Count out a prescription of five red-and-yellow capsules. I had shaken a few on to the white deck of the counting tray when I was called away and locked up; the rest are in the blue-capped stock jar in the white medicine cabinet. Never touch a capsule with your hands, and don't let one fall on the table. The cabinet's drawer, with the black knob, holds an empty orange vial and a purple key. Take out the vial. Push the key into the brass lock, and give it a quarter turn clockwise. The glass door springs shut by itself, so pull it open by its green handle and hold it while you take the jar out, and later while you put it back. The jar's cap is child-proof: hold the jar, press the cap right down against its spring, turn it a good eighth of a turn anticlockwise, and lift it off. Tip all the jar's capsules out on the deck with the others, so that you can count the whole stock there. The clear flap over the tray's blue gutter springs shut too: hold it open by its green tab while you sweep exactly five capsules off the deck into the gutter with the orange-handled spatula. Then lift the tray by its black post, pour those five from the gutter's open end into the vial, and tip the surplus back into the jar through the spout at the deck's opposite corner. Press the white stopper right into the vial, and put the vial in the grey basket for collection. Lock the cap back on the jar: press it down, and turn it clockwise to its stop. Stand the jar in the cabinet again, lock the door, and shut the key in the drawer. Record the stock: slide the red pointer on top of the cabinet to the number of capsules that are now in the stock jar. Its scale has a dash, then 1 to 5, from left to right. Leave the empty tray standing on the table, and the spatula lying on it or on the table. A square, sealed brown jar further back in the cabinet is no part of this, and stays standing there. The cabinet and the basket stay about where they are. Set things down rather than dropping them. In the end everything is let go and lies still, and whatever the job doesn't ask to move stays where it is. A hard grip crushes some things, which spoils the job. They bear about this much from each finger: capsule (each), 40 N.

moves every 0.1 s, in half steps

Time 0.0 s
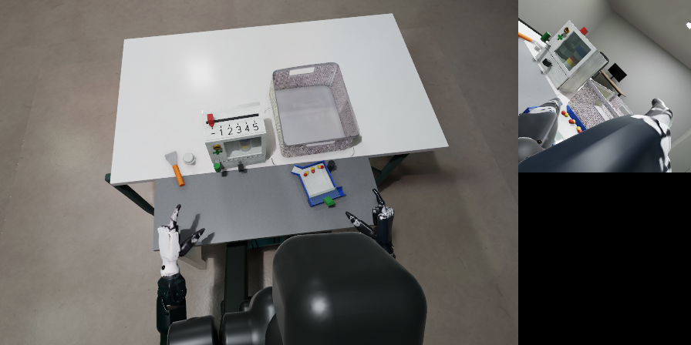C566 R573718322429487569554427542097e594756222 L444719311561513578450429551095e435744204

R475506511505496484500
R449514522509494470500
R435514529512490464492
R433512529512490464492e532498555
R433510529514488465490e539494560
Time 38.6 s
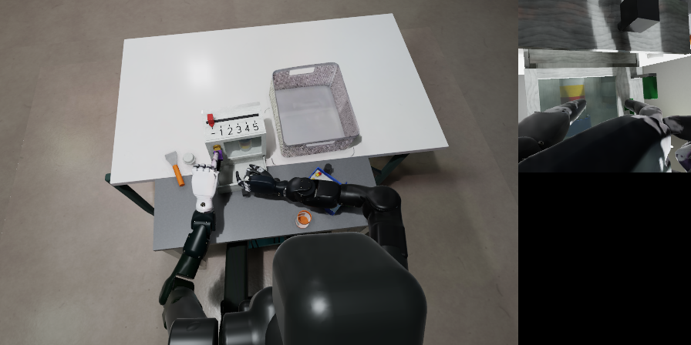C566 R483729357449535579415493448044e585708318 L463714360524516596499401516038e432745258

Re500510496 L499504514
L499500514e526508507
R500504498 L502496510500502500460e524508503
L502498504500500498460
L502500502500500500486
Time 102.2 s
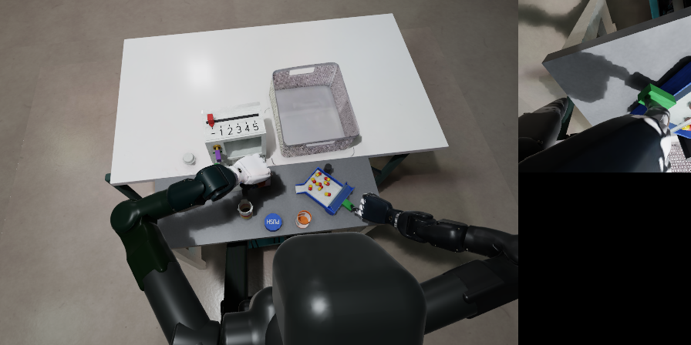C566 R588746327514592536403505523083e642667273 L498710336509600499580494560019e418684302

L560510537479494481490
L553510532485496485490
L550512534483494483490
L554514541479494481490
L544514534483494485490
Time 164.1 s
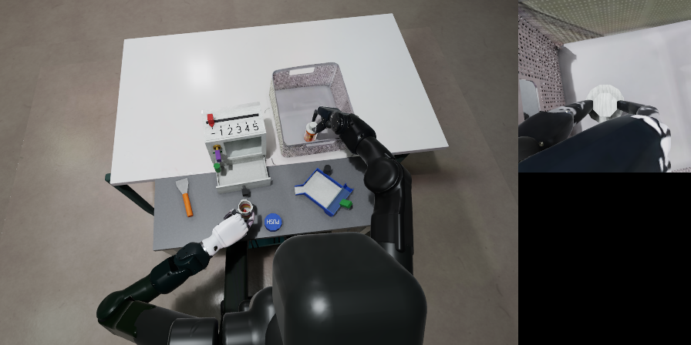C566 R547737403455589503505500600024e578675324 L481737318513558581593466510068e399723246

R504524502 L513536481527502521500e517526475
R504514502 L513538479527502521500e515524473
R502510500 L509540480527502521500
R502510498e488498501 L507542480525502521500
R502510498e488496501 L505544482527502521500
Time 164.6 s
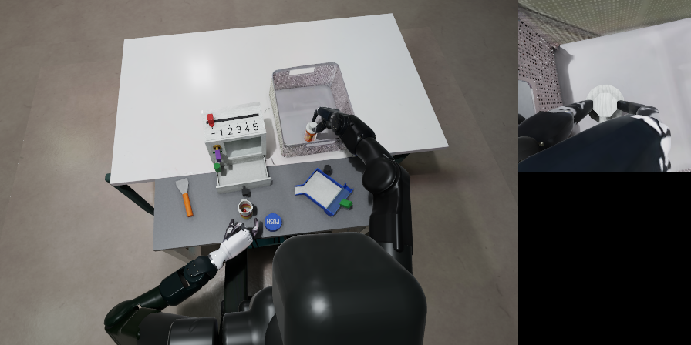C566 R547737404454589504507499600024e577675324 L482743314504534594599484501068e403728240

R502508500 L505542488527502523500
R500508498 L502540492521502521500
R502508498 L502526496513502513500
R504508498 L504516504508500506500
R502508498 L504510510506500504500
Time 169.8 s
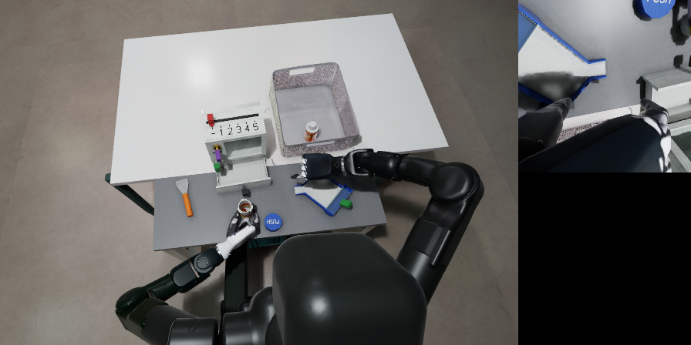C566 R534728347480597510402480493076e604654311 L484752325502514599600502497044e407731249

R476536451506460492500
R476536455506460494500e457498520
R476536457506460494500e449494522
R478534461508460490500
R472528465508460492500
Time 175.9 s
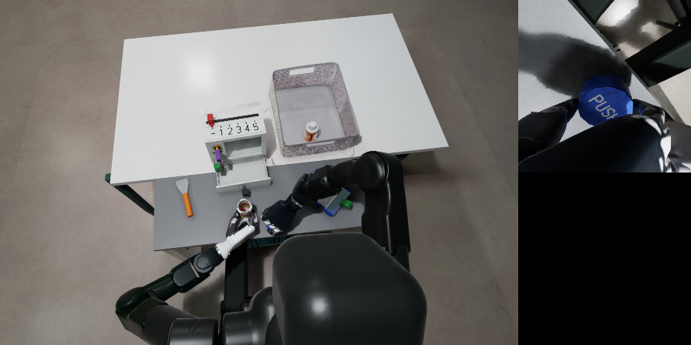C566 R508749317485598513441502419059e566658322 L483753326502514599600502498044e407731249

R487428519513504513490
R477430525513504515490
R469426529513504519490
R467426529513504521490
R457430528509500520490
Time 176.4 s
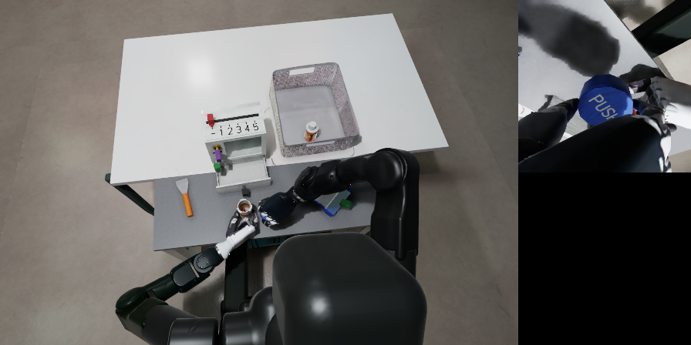C566 R503735322475594521439501421059e569649319 L483753326502514599600502498044e407731249

R445436526505496518490
R443444525505496516490e474478491
R443460515509494512490
R446470510512490509490
R448476506510490508490
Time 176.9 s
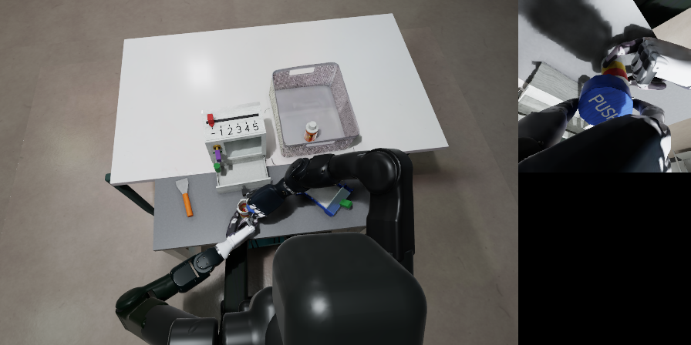C566 R492727326466591524442499419059e564647318 L483753326502514599600502498044e407731249

R454478504508492508490
R466482502506494506490
R478492503506496504490e478494495
R486500501504498504490e482496497
R490504502
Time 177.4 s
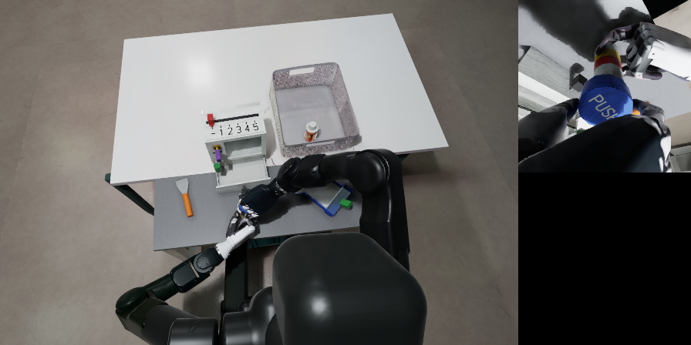C566 R487727326463590525445501417059e559647317 L483753326502514599600502498044e407731249

R492504502
R492504502504498504490
R492506504
R492500502
R494496504
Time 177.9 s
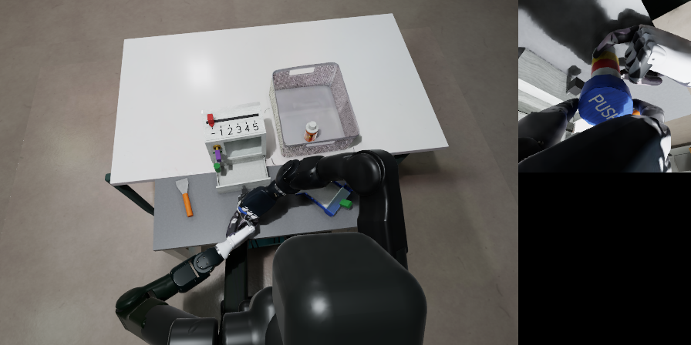C566 R486729325463589525445501416059e558649318 L483753326502514599600502498044e407731249

R494492504
R494490504
R494490504
R494490504
R496492504
R498496502
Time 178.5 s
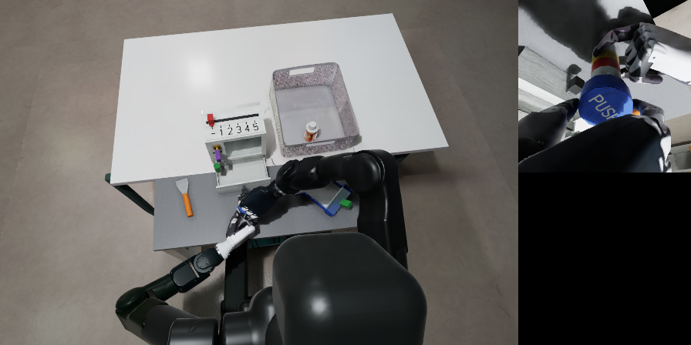C566 R486729326462589525445501416059e558649318 L483753326502514599600502498044e407731249

hold
hold
R498504502
R496510502
R496514502
R498518500
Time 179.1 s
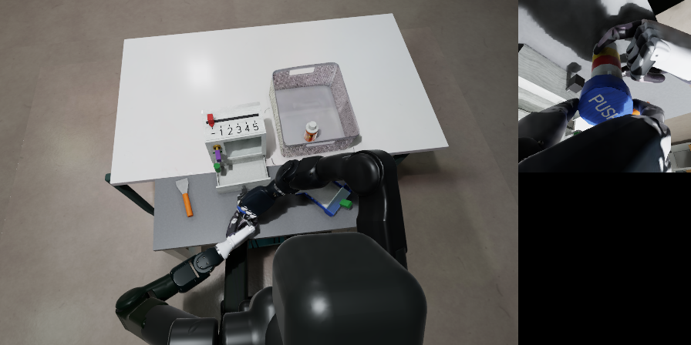C566 R485730326461588526446501416059e557650318 L483753326502514599600502498044e407731249

R496520500
R496520502
R494520502498500498490
R496516502
R494514504491500486490
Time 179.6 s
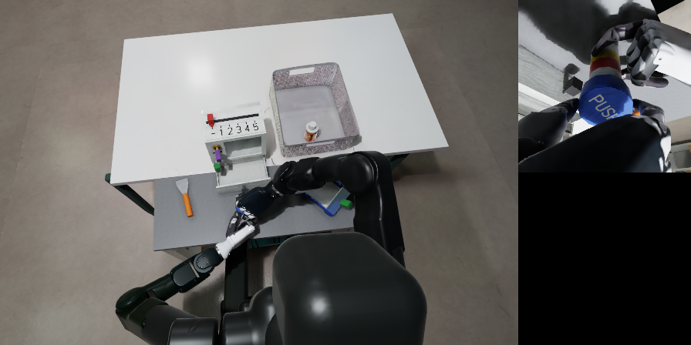C566 R484733327462589525446500416059e555652319 L483753326501514599600502498044e407731249

R492512506481500473490
R492514504479500467490
R494514502482500465490
R496518502491500478490e437502483
R498522500498498490490e458504488
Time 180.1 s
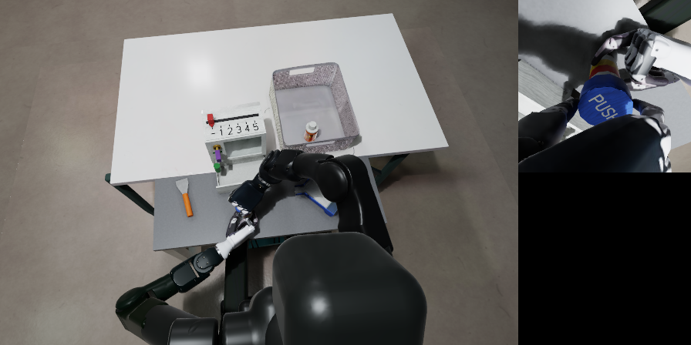C566 R482735328482598512445500416059e543653316 L483753326501514599600502498044e407731249

R502522498
R502520498
R504522498
R500500500500500500490
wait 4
R502508498
R504514496
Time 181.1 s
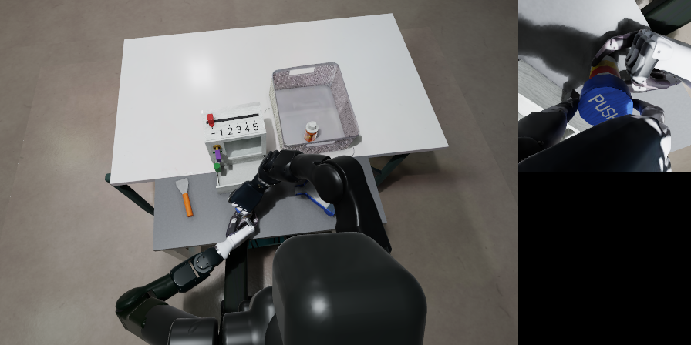C566 R482736328482598512446500416059e541653316 L483753326501514599600502498044e407731249

R504518496498500498490
R504516498498508498490
R504516496498516496490
R504516498500528496490
R504514496500534498490
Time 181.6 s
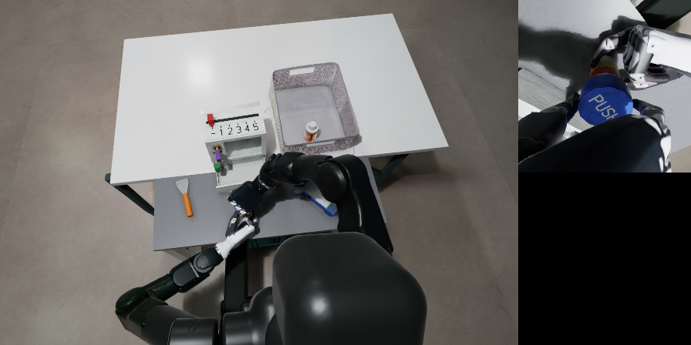C566 R482736328484598514434500425059e542651316 L482753326501514599600502498045e407731249

R506514496500536498490
R506514496500536496490
R506514496500538496490
R506514494500538498490
R506514494500538498490
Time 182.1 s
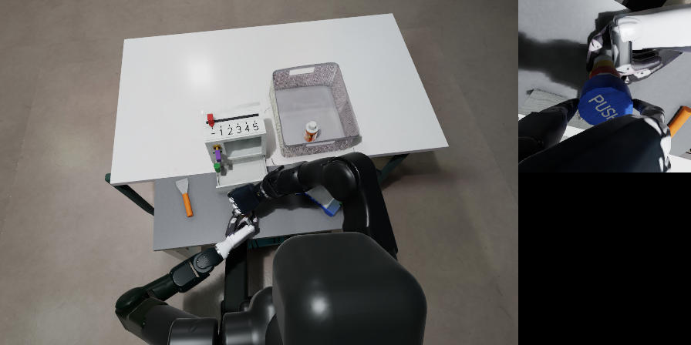C566 R482736328489598518413499451059e545647315 L482753326501514599600502499045e407731249

R506514494500536496490
R506514494498536496490e510508506
R506516492498536498490e510512508
R506516492496538500490
R506516492496538498490
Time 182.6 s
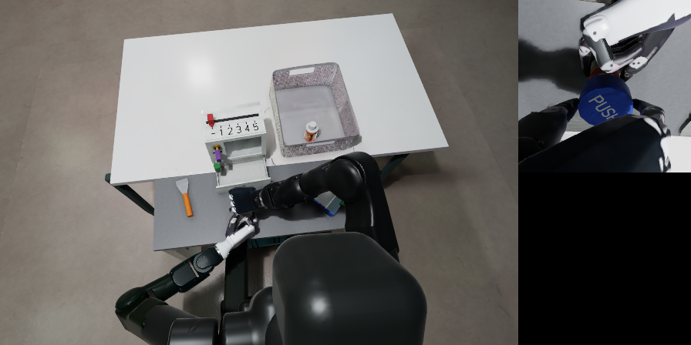C566 R483736328495598521402499482059e546646314 L482753326501514599600502499045e407731249

R504516494498538496490
R504516492498538496490
R504516492498538496490
R504514492498536498490
R504514494502518492490
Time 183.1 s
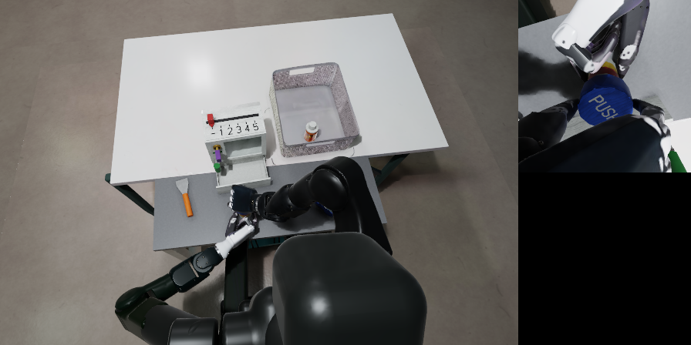C566 R483736328500598519401497515059e537642309 L482753326501514599600503499045e407731249

R500500500500500500490
R500500500500500500490
hold
hold
hold
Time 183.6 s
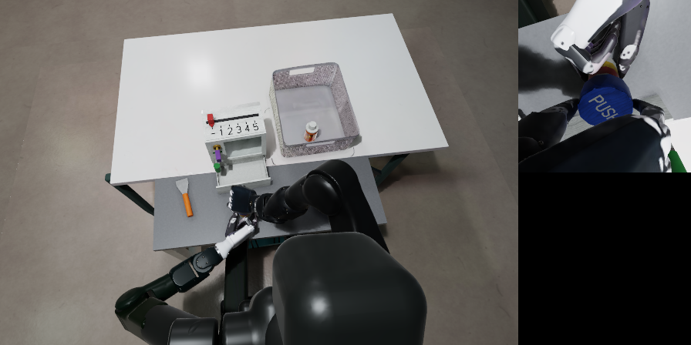C566 R482735328501598520401498515059e533640306 L482753326501514599600503499045e407731249

hold
R504498498500500498490
R504494496500498496490
R506490496500496496490e481478475
R506488496500494494490e479474471
R504492498500496494490
R500494500 L494500504
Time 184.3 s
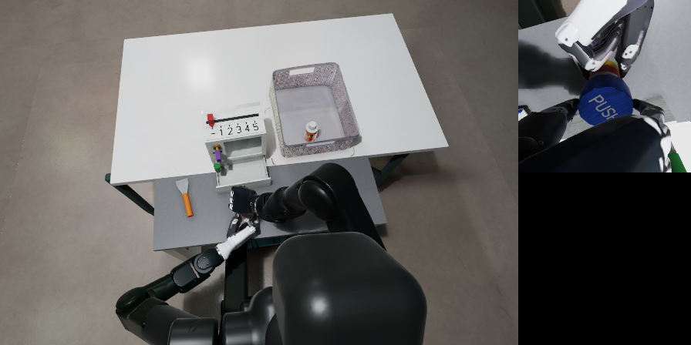C566 R484734327504598520401502513059e530638303 L484753325503514599600502497045e407731249

R498494500 L492500506
R498494500 L494500506
R498496500 L494500504
R498496500 L496500504
L496500504
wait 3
R500500500500500500528
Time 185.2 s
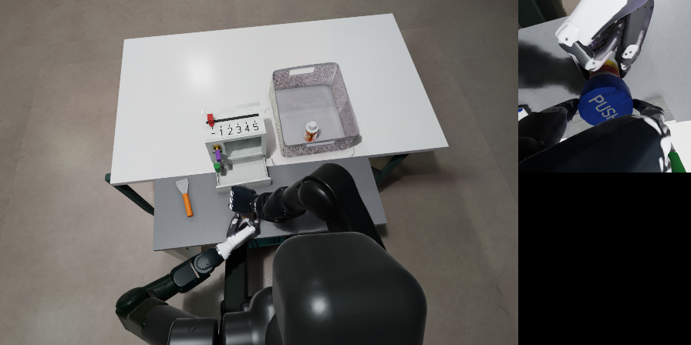C566 R484734327504598520401502512059e530637303 L484753325503514599600501497044e407731249

R500500500500500500528
R500500500500500500522
R500502500500500500505
hold
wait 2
R500476502500498500500
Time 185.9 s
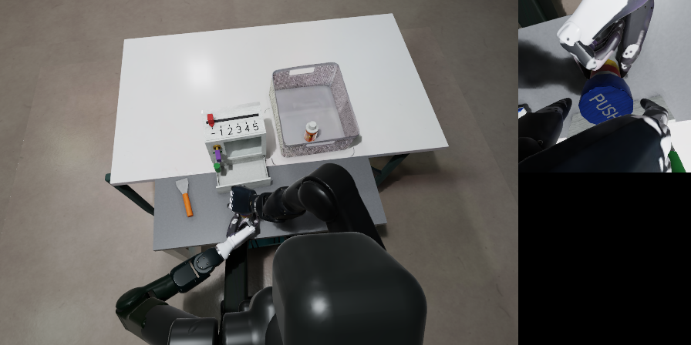C566 R484734327505598520401502512076e531636302 L483753325502514599600502497044e407731249

R500450506500496500500
R501444524502490502500
R500452536504486502500
R504468542502486502500
R506474540502486500500
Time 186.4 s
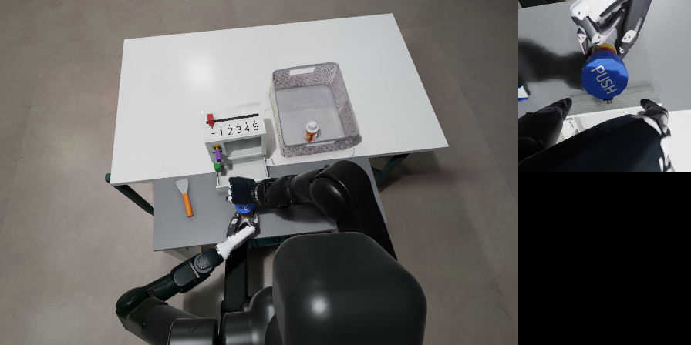C566 R483724332502598520400502501076e536632302 L483753325502514599600502497044e407730249

R506476540502486500500 L490482498
R506478540500484500500e551512530 L478464497
R506480540500484502500e556518537 L458448500500494500490
R504478540498488504500 L444440503502490500490
R505488526498494502500 L436444503504490500490
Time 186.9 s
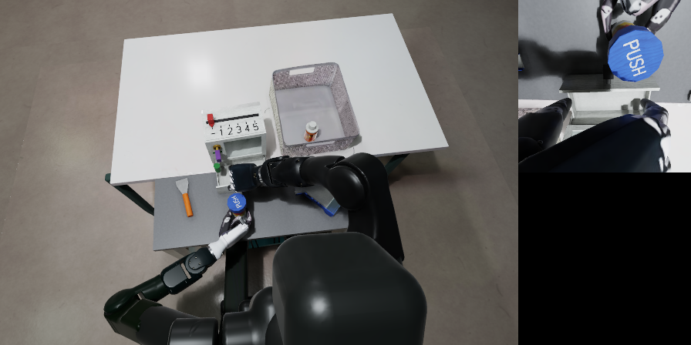C566 R484719340499598521401502487076e545633307 L476745325499515599600502501044e401725247

R501496512e523512515 L430450503504488500490
Re521512515 L444468503502490500490
L446466502502492500490
R502502502 L440462501502490500490
L446464502502490500490e479472471
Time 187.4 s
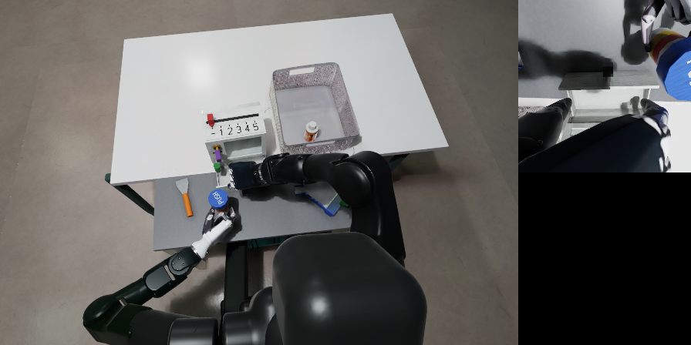C566 R484719341499598520401501486076e547635309 L462737326490515598600503510044e394715243

R492506506514494505496 L446466502502490498490e481474467
R484510509528490509500 L440464499502490498490
R482512501532488511493e504516510 L446468500502492500490
R484514495532488511494e505520514 L456470500502494500490
R486512491527490513490 L480482499e495494482
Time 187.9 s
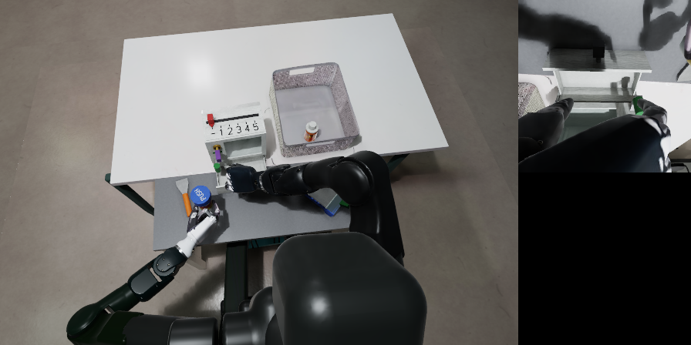C566 R480719343487589544403497478069e549639311 L451731327483515598599502517044e389709238

R490512494527490515493 L494488498e503508484
R490514496529488515490 L498496498
R490520496527490515493 L502496498
R498526508515500527491 L502496500
R501534516517498525494 L502494500
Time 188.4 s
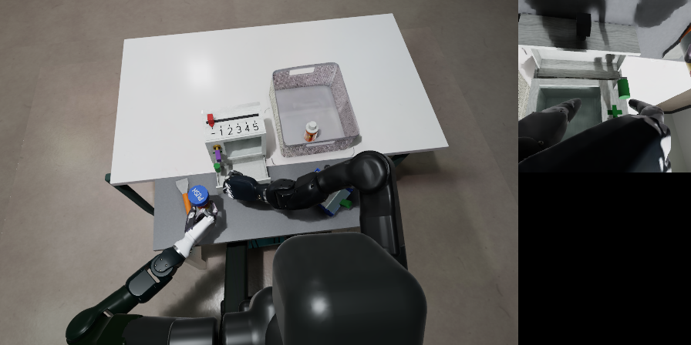C566 R476719343469569566407493464053e562660322 L450730326483514597599502517044e390709236

R489536514519494521495e545634526 L502496500
R483536517519494519500 Le506514490
R477542527521492515500 Le508514490
R466540535525490513500e494600500
R458540538524490509500e482594495
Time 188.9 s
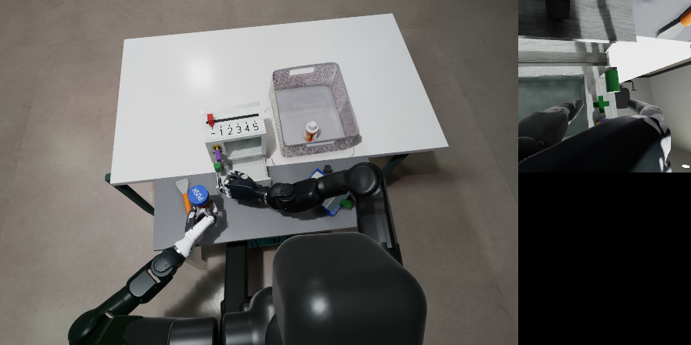C566 R469725349453546576413490452050e565683325 L450730326483514598599502517044e390711235

R462542536518494507500
R468534533516496503500
R475522519510496502500
R479514517506498502500e492550492
R483510517e498554490
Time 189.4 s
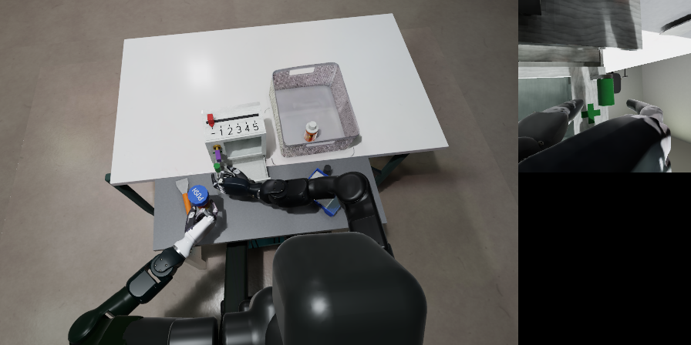C566 R463729356449535578415494447050e561695323 L450730326483514598599502517044e390711235

R489516520 Le506510494
R491516516 Le506510492
R491510512500500500500
R492506510e498540490
R491506512e501544488
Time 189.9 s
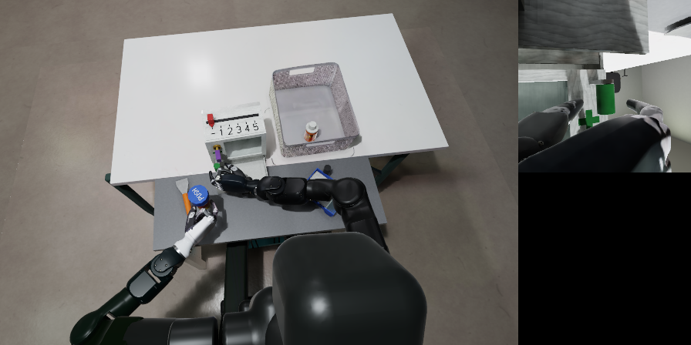C566 R461731359449535579415495447050e560701322 L450730326483514598599501517044e391712234

R493514514
R496514508
R496506502500500502475
R498500500500500502475e500512496
R500500500500500500491
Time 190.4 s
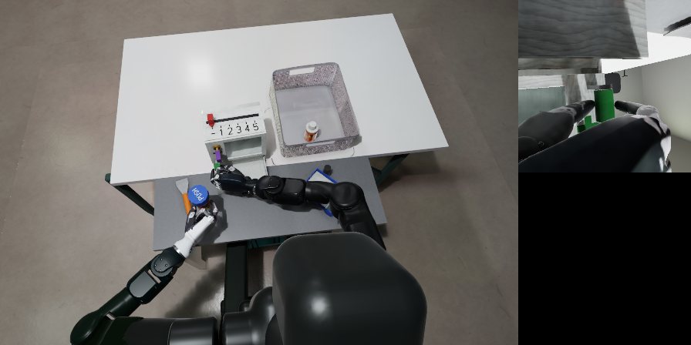C566 R459732360448535578415493447022e559706320 L450730326483514598599501517044e391712234

hold
hold
hold
hold
R500500502500500500478
R500500500500500500478
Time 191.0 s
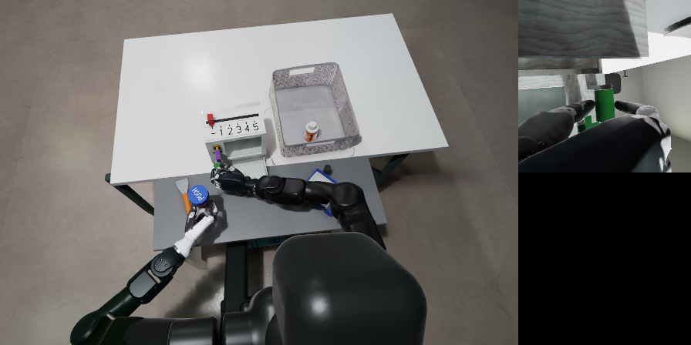C566 R460732360448535578415493447021e559706320 L450730326483514598599502517044e391712234

R500500500500500500483
R500500500500500500483
R500500500500500500483
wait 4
R504500490
R509502480
R520502465
R526500457e542526494
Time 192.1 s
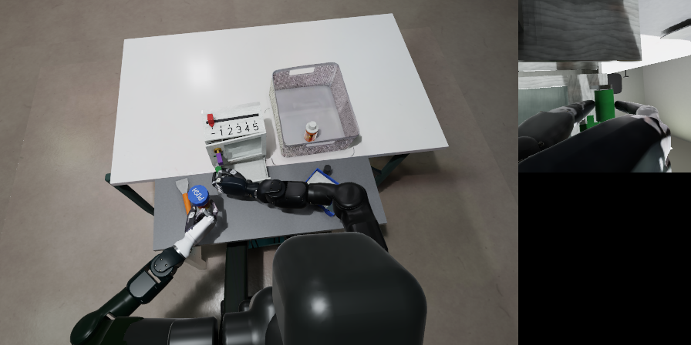C566 R462732356449535579415494447021e563707320 L450730326483514598599502517044e391712234

R537500446e554532490
R547502442
R538502456
R542502460
R554502458
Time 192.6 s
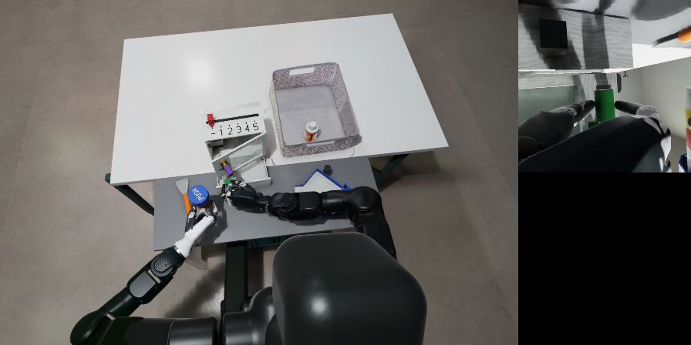C566 R471732344449535578415494447021e574711318 L450730326483514598599502517044e391712234

R560502453e565524481
R566502459e571524477
R572502465
R574502467
R579502474
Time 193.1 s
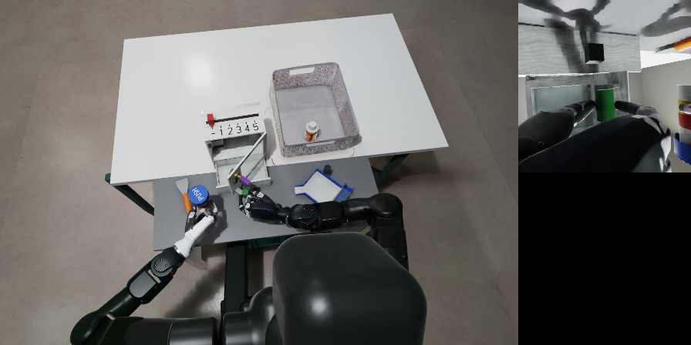C566 R486733335448535578416494447021e590714314 L450730326483514598599502517044e391712234

R581502480
R583502486
R584502496e582500460
R586502502e582498454
R582502506
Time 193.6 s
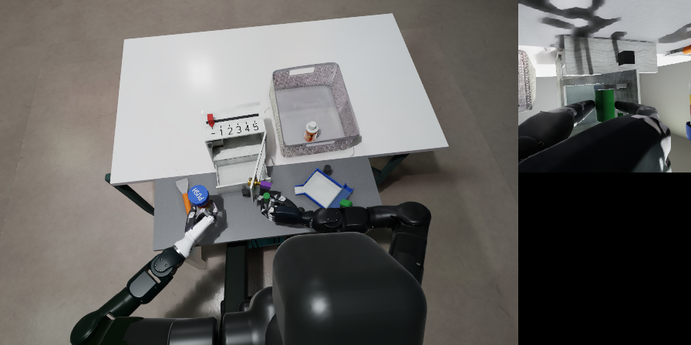C566 R504733333448535578416494446021e607713306 L450730326483514598599502517044e391712234

R581504514
R583502520
R565502519 Le504508494
R561502523e544496462 L512500511e510518508
R561502527e542500460 L523502519
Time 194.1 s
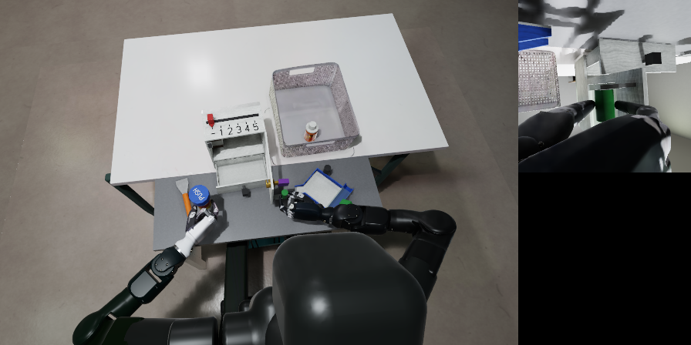C566 R518733336447535577416494445021e619709299 L451731327483515597599502517044e392714235

R559502527 L544498536
R549502526 L556494549
R529502517 L544490536
R518502511 L544490536504500500490
R512500509e505512488 L552496542
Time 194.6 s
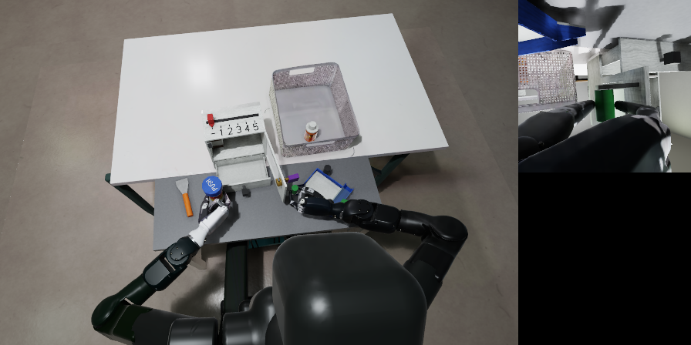C566 R526733339448535578416494446021e624708295 L461731335482515597598503518044e398722246

R510500508e505514488 L564494547
R508500506 L568492549504502498490
R504500504 L566494551e538512580
R502500504 L558494545e531500575
L558492547
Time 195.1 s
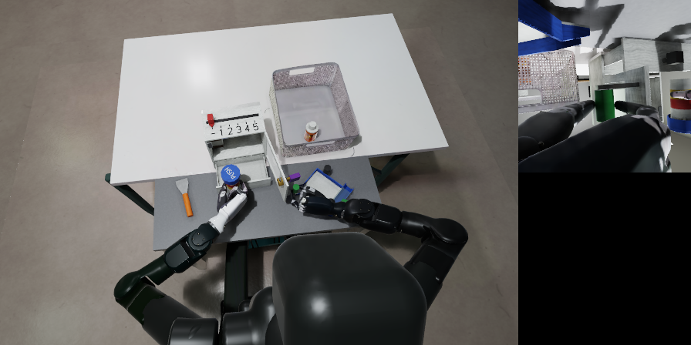C566 R527733340448535578416494447021e625709293 L474731345482514597598504517044e407726261

R502500504 L560490553
L556492549502502498490
Re500510494 L545494556e533486568
Re500512492 L537498566e531478571
L529492565
